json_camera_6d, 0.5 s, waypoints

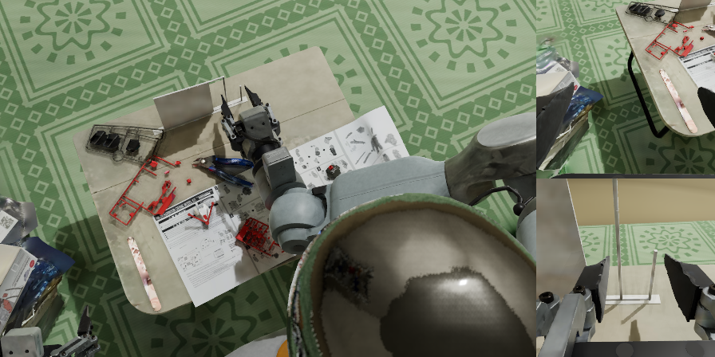R -60 -154 1220, -37 -75 54, 92 -36 13, 44. L -312 191 976, -5 -56 83, 100 -9 0, 92. Camera 1160, 0 -33 -94
{"right": {"position": [-0.060, -0.154, 1.220], "rotation": [-0.098, -0.550, -0.829, 0.925, -0.359, 0.129], "gripper": 0.044}, "left": {"position": [-0.312, 0.191, 0.976], "rotation": [-0.072, -0.823, -0.563, 0.996, -0.085, -0.003], "gripper": 0.092}}

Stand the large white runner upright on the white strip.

{"right": {"position": [-0.054, -0.142, 1.210], "rotation": [-0.098, -0.550, -0.829, 0.925, -0.358, 0.128], "gripper": 0.045}, "left": {"position": [-0.312, 0.191, 0.976], "rotation": [-0.072, -0.823, -0.563, 0.996, -0.085, -0.003], "gripper": 0.092}}
